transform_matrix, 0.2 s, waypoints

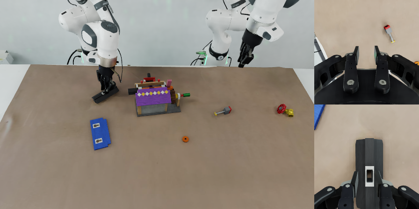R 374 -269 48, 18 -20 -96, -76 -65 -1, 32. L 385 368 253, 0 0 -100, 98 -18 0, 33. Camera 1073 -34 853, -60 3 -80, 2 100 3
right matrix: 0.620 -0.764 0.179 0.374 -0.736 -0.646 -0.202 -0.269 0.270 -0.006 -0.963 0.048; gripper: 0.032
left matrix: 0.176 0.984 -0.002 0.385 0.984 -0.176 -0.001 0.368 -0.001 -0.002 -1.000 0.253; gripper: 0.033

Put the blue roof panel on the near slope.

right matrix: 0.721 -0.676 0.153 0.381 -0.654 -0.736 -0.175 -0.265 0.231 0.026 -0.973 0.081; gripper: 0.031
